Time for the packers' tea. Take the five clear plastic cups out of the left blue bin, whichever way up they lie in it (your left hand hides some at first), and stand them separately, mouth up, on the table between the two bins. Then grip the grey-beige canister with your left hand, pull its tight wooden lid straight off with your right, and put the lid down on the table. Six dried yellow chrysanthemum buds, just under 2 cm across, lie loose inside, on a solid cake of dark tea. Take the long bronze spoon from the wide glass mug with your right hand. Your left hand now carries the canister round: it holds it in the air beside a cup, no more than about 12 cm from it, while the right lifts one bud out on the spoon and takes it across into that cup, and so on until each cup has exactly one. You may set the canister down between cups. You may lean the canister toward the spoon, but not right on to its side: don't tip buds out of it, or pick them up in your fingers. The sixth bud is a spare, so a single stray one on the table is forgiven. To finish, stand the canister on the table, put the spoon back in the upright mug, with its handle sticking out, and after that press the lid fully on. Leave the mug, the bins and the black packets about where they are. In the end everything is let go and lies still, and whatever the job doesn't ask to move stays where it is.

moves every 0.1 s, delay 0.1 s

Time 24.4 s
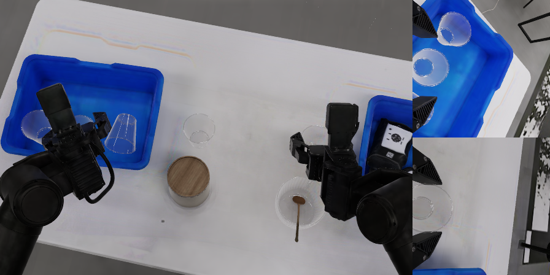C569 R555760352502577564600500498069e590698239 L429754355473577558591500542084e409711245

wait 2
R499508501 L500507501
R499516501 L500513503
R499521498 L499521505
R499521497 L498526506
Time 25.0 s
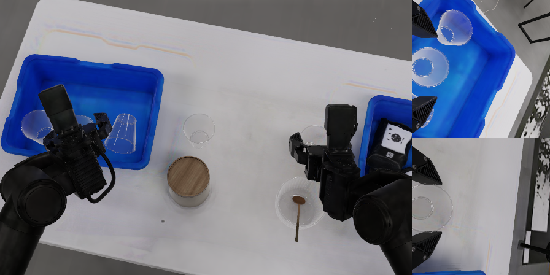C569 R555763352502576564600500498069e589698239 L429757356473576559591500542084e409711245

R500515498 L498525505
R500511498 L498521504
R499505500500500500516 L499513504
R499504499499500500516 L499509502
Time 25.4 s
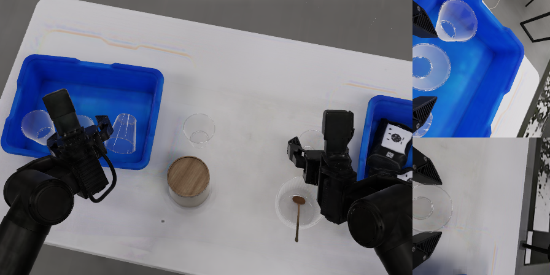C569 R555768352502576564600500498070e588699238 L428766358473577558591500542084e410711245

R499503498499500500513 L501504502500500499478
R500501499500500500505 L501502501500500500478
L501500501500500500483
L501501500500500500493
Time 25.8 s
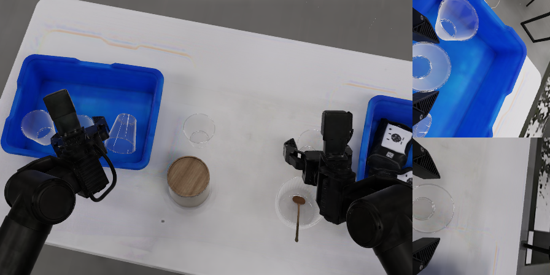C569 R554769352502577564600500498084e588699238 L428768359473577558591500542069e411711246

L501501499500500500494
L501501499500500500494
L500501500500500500504
L500500500
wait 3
R499489497 L500490500
R499479495 L500479500
R501463488 L501459502
R503454481 L502446504501501500500
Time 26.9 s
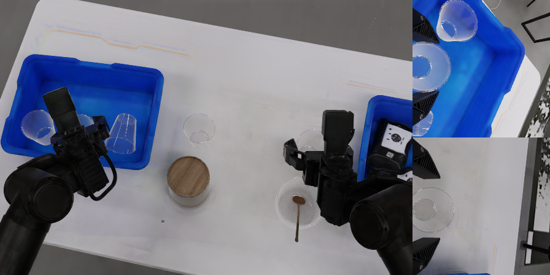C569 R554763350502577564600500498084e590699236 L428763358473577557591501542069e410711247

R506458467 L514450508502505499500
R509468455 L525461509502508500500
R509482456 L542477509501513500500
R508488466e511500471 L555487511501516500500
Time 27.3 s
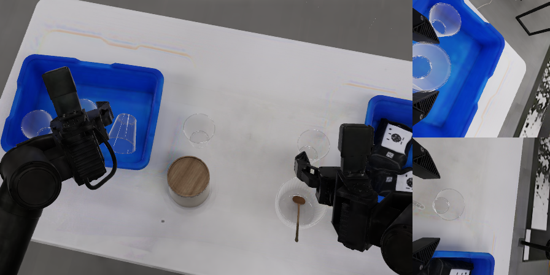C569 R557749336502577564600500498084e598697227 L436747360478577560594500534069e411709252

R504494483e503502485 L561494510501518500500e520499521
R502498494 L561496510501518500500
L561496511500518500500
L561496511500518500500
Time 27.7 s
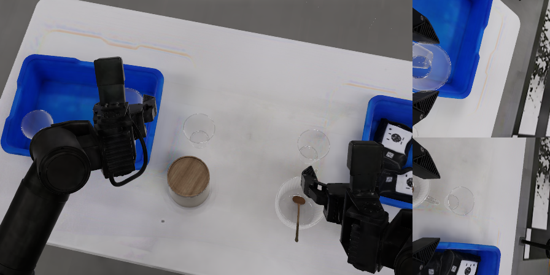C569 R559746330501577564600500498084e601697221 L460745365494577564600500510069e417708261

L561495511500518500500
L561496511500518500500
L561495511501518500500
L560496510501518500500
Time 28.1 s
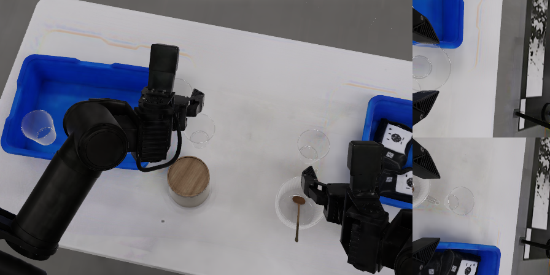C569 R559746329502577564600500498084e601697221 L485744370511577563599499483069e426703272

L557500510500517501500
L552503510500515501500
L538516507500511501500
L525528505500507501500
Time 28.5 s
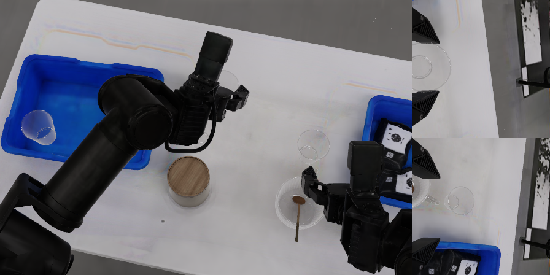C569 R559746329502577564600500498084e601697221 L508745375526576559592499461069e434696282

L511543502500504501500
L503548501
L497544499
L498535498
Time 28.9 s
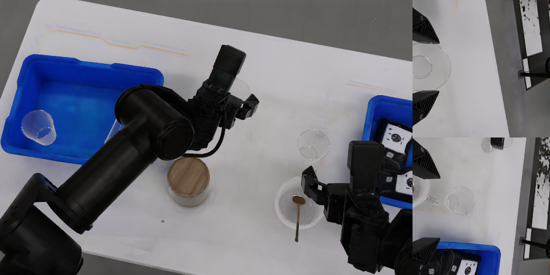C569 R559746329502577564600500498084e601697221 L513760376529576558590500456069e438696282

L500520500
L499512499
L499504500500499500517
L500502500500500500516
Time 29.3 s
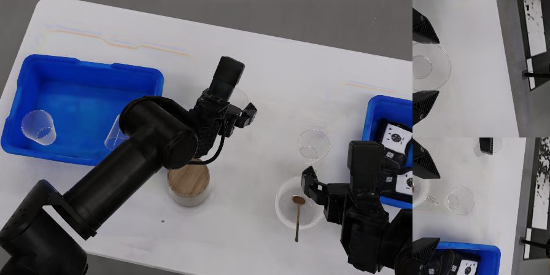C569 R559746329502577564600500498084e601697221 L513768376528576558590500456070e440697281

L500500501500500500513e498497503
L499499501500500500506
L497498503
L498499502
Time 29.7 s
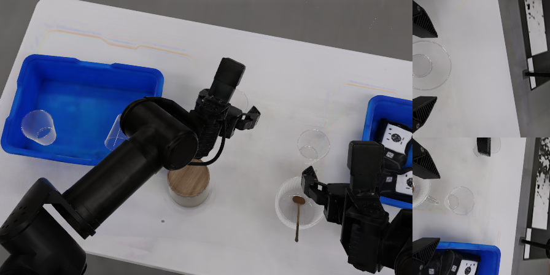C569 R559746329502577564600500498084e601697221 L513769375528577558590500456084e440697281

hold
hold
hold
hold
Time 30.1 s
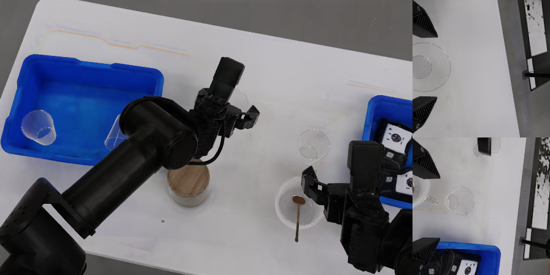C569 R559746329502577564600500498084e601697221 L513769376528577558590500456084e440697282

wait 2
L499490498
L498480496
L493467494500499499500
L488460491500498499500
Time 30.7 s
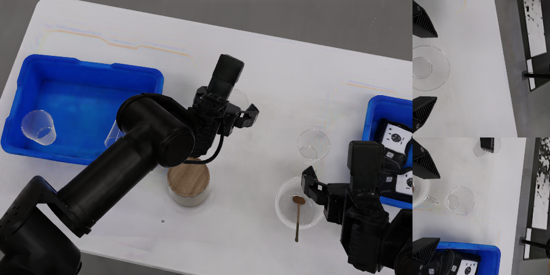C569 R559746329502577564600500498084e601697221 L512763374528577558590500457084e437697281

L472468492500493499500
L460481493499489499500
L446496492497485500500
L442499494497483500500
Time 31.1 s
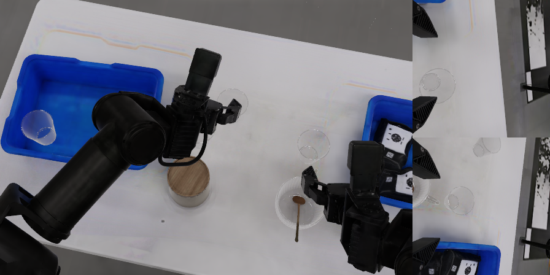C569 R559746329502577564600500498084e601697221 L498753371521578560595499468084e428699277

L440502494498483500500
L440502494498483499500
L440502493498483499500
L439501494498483500500
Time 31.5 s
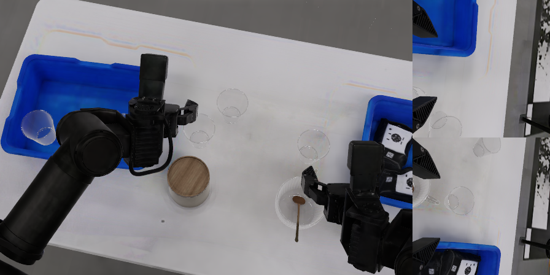C569 R559746329502577564600500498084e601697221 L474753367506580560600498493084e418703268

L439502494497483500500
L439502494497483499500
L439502494498483500500e488506480
L439501494498482500500e490506481
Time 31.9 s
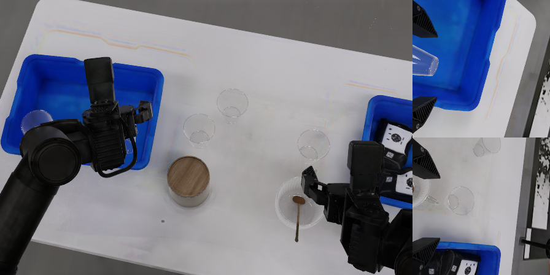C569 R559746329502577564600500498084e601697221 L449753364492582557599498517084e410705260

L440502493497482499500
L438502494498483500500
L437502494498483500496
L438503493497482500500
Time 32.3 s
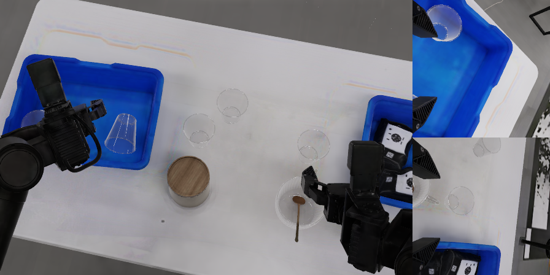C569 R559746329502577564600500498084e601697221 L425754361479583551591498541084e406706254

L451502495498486500500
L465502496498490500500
L483502497499495500500
L493501499
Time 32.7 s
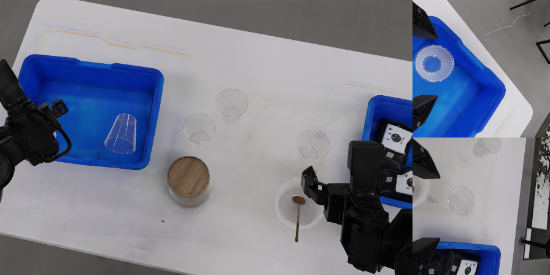C569 R559746329502577564600500498084e601697221 L408754358470585544583500556081e403705252

L499502499
hold
hold
L499506501
L498512502
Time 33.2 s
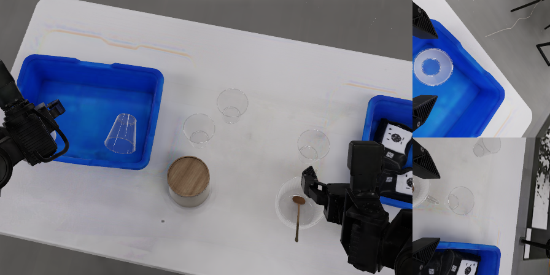C569 R559746329502577564600500498084e601697221 L407754358470585544582500557081e403705252

L497522503
L497529504
L498527503
L498522502
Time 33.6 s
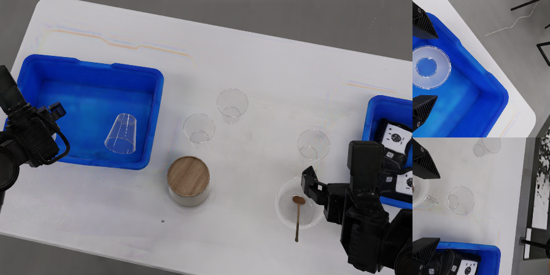C569 R559746329502577564600500498084e601697221 L405763360470584544582500557081e404705252

L499515502
L500511501
L501506501499500500481
L501503500499500500481
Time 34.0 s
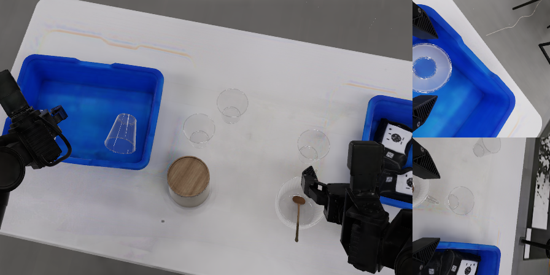C569 R559746329502577564600500498084e601697221 L404768361470585544582500557079e404706253

L501501500500500500485
L501502499500500500494
L501502499500500500494
L501501499500500499494
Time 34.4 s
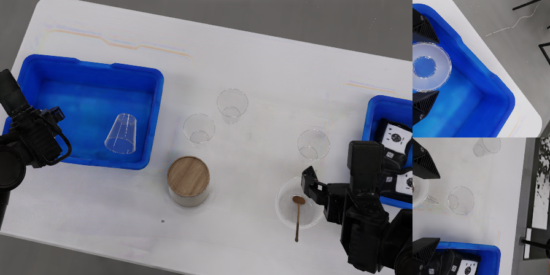C569 R559746329502577564600500498084e601697221 L404768361470584544582500557069e405706253

L501501499500500499504
hold
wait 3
L501489499
L501477500
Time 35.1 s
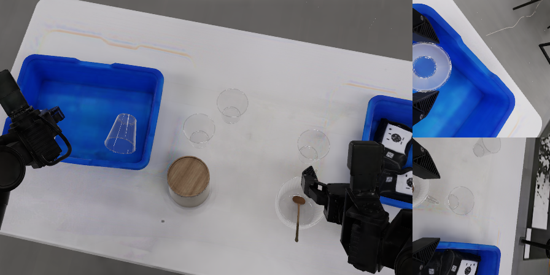C569 R559746329502577564600500498084e601697221 L405768361470585544582500557069e404706253

L500458503501501501500
L501445504
L515450504502504500500
L529462502502507500500
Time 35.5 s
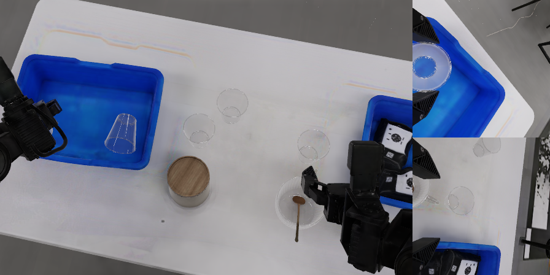C569 R559746329502577564600500498084e601697221 L407753360471585543583500555069e404704254

L546478498501511501500
L559489497501515500500
L564495496501516500500
L563494496501515500500
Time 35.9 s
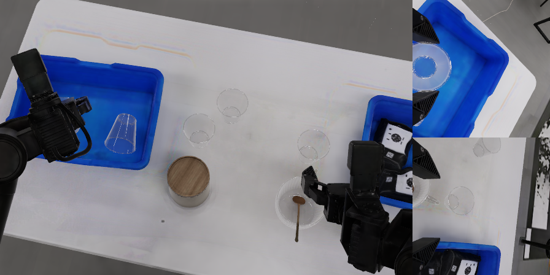C569 R559746329502577564600500498084e601697221 L427746359479585548592500540069e407705257

L564494496501516500500e512499513
L564494496501516500500e512497516
L562494496501515501500
L564495496501515500500
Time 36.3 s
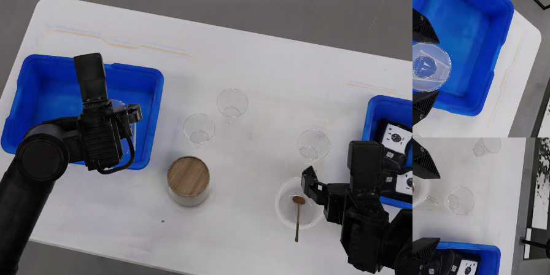C569 R559746329502577564600500498084e601697221 L453745358491585552598499519069e413705262

L564496496501515500500
L563496496500515501500
L563495496500516501500e525492521
L562495497501516500500e524489522
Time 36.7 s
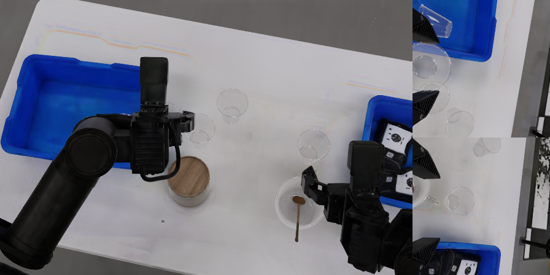C569 R559746329502577564600500498084e601697221 L480745356502585552600499496069e424705269

L561496497501515500500
L563497496501515501500
L561498496501514501500
L558500497500514500500
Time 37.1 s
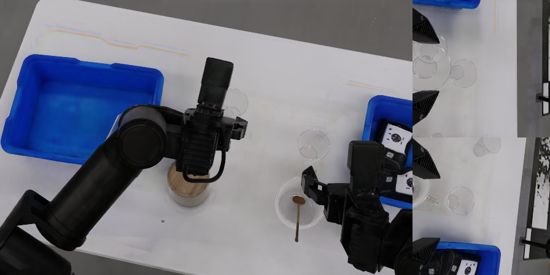C569 R559746329502577564600500498084e601697221 L507744355514585551597499474069e435701277

L543513498500511500500e519485515
L529524500501507501500e511488511
L511541501501503502500
L503549502
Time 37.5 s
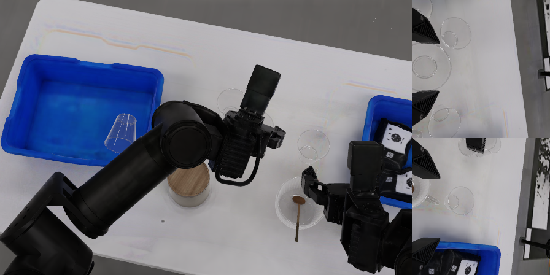C569 R559746329502577564600500498084e601697221 L524751354522584549592499460069e442697281

L497545501
L497536500
L498520502
L498512501
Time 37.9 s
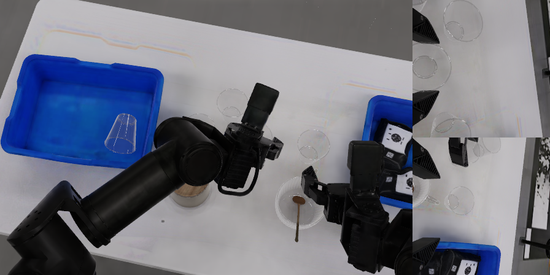C569 R559746329502577564600500498084e601697221 L525767354522585549592499460069e444699280

L498504503500500500517e498496504
L498501503500500500517e497496505
L496499505501500501513
L498498504501499501506
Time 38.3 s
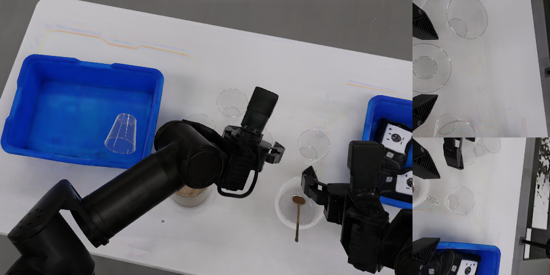C569 R559746329502577564600500498084e601697221 L525769353522585548591499460081e443698280

L498499503
L498498503
L499498503
L499499502
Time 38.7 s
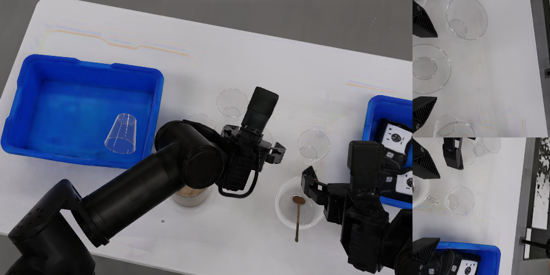C569 R559746329502577564600500498084e601697221 L525769354521585548592500460084e444698280

hold
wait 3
L499491499
L498481497
L495467495
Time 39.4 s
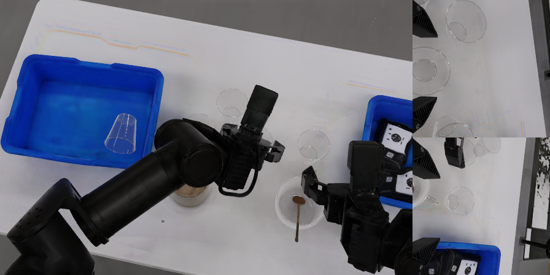C569 R559746329502577564600500498084e601697221 L524767354520585549592500461084e443698280

L491459494499500498500
L477467500497498497500
L464480505495496496500
L449495509493495496496
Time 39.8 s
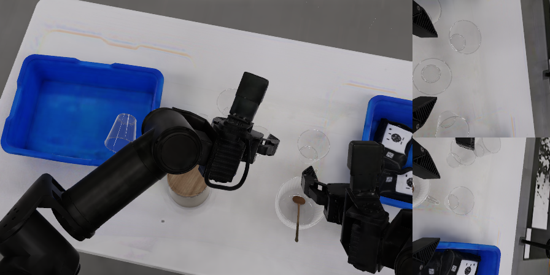C569 R559746329502577564600500498084e601697221 L517754352522586546593496463084e435697281

L445500511492494495500
L441503513491494495494
L442502512491494495500
L440503512491493495495
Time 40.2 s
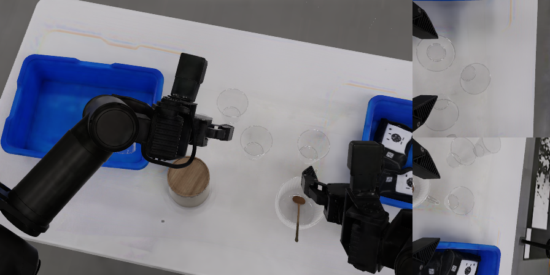C569 R559746329502577564600500498084e601697221 L495754356526589537595485471080e421695280

L442504512491493495500
L441504512491493496500
L441503512491493495500
L441502513491493495495
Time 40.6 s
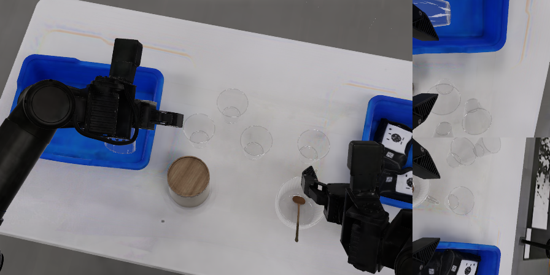C569 R559746329502577564600500498084e601697221 L471755359530591528595475482077e409689279

L440503513491493496495
L454502511493495497495
L466501508495496498500
L486500503498498498500
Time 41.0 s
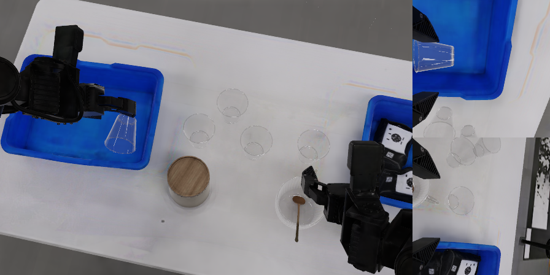C569 R559746329502577564600500498084e601697221 L450756363533592521594467493072e404682281

L494500501
hold
hold
hold
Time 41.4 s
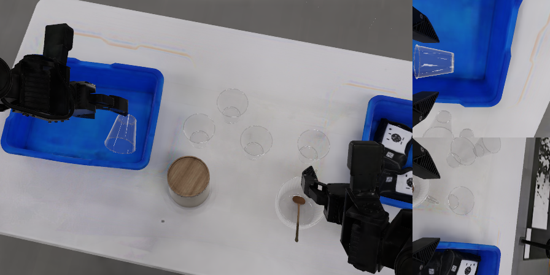C569 R559746329502577564600500498084e601697221 L448756363534592521594466495071e404681282

hold
L500513499
L499526499
L504538497
L510541499
L512536499
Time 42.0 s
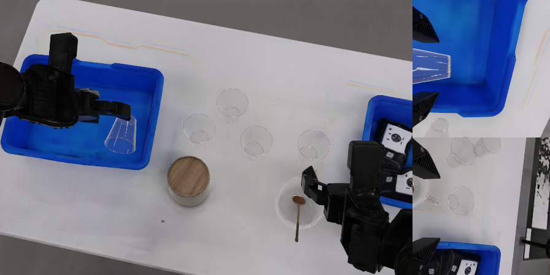C569 R559746329502577564600500498084e601697221 L449767364534591522594466494071e406683282

L509529500
L506519501
L504514500
L502507500499499500470
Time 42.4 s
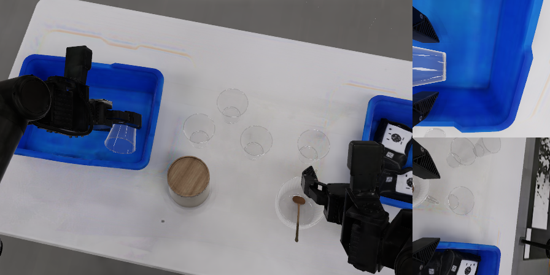C569 R559746329502577564600500498084e601697221 L452777364534592521594466494071e411685283

L501502500499499500470
L500500500500500501477
L500500500500500501490
L501500500500500500490
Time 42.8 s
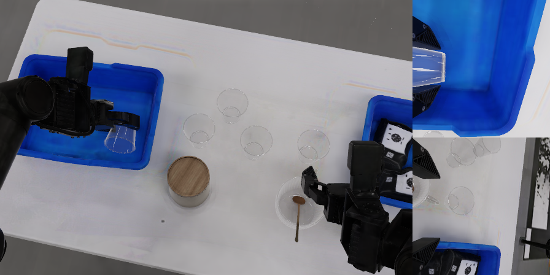C569 R559746329502577564600500498084e601697221 L452778364534592521594466495053e412685284

L501500500500500500490
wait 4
R493497501503496499500 L500488500
R486494502507491497500 L500476500
R474491501513485496500 L501459501500499499490
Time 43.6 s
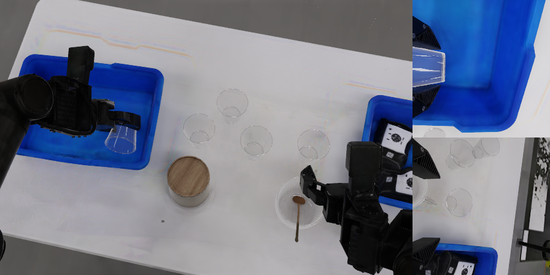C569 R557745330500574567600499502084e602697220 L453775364534592520594467496053e412685283

R466489501517481495500 L504449499499498498490
R462489498518479494500 L518451496496494493490
R462489498517478494500 L530460492494489488490
R462490498517478494500 L544472484490484484490
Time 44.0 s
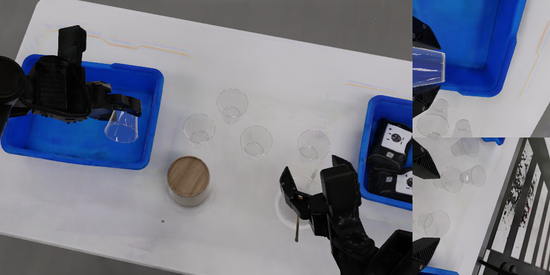C569 R544739332484556582596488527084e605695214 L458756363539590519592460504053e408685281

R463490499518479494500 L551478481487480481490
R463491498517479494500 L556482478486479480490
R464491499517479493500 L555481478486479480490
R466489501518480494505e495505503 L556479478486480479490
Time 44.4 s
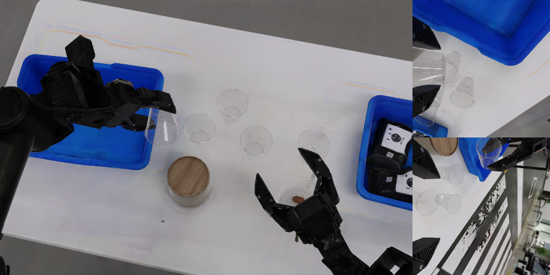C569 R528733331461535585582471549084e607693213 L479747357557580518571441537053e412698272

R466490501518480494505e492508507 L556477479486480479490
R466492503516481495505 L544482483489484484490
R468493506515483495500 L533486486493488488490
R472494513511488496500 L514492494497494494490
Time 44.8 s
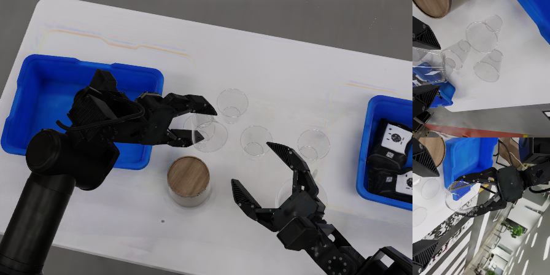C569 R514728331439517578563451560089e604696216 L499739350571566523541434563053e420710260

R474498517507492497500 L505497497e495499498
R476499521504496499500 L499499501e490496503
R479502523
R483502519
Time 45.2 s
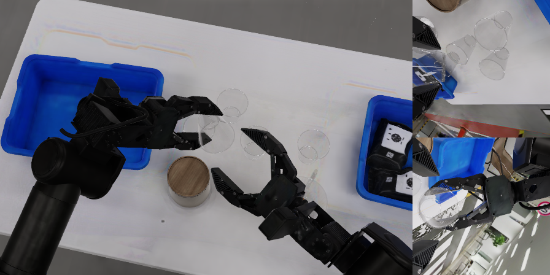C569 R504728337432512573556444561090e597699224 L501739349573564524537434565053e421711257

R488502514
R494502507500500500472
R498501503500500500472
R500501501500500500478
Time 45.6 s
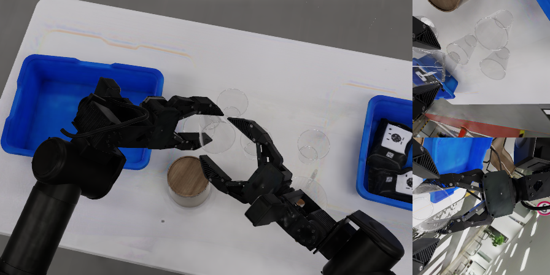C569 R500728342432512573556444561078e592701229 L502738349573564524537433565053e421711257

R499500500500500500492
R499500500500500500494
R499500500500500500494
R500500500500500500493
hold
R500500500500500500504
hold
R500500500500500500490
L500500500500500500521
R500500500500500500504 L500500500500500500521
